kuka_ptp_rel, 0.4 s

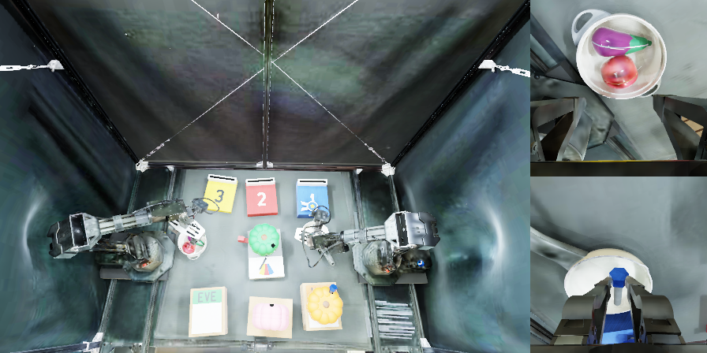R joints -4 0 43 -24 52 118, 82 -200 45, 32 -8 -94, 27 96 1, 16. L joints 25 -23 45 -6 75 -34, 51 301 125, -15 9 -98, -50 -87 -1, 65. Camera -227 4 1244, 44 0 -90, 1 -100 1

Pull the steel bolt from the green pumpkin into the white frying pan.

R: PTP_REL {A1 0.07, A2 0.11, A3 0.10, A4 -0.14, A5 -0.10, A6 0.15}
R: GRIP(11.9)
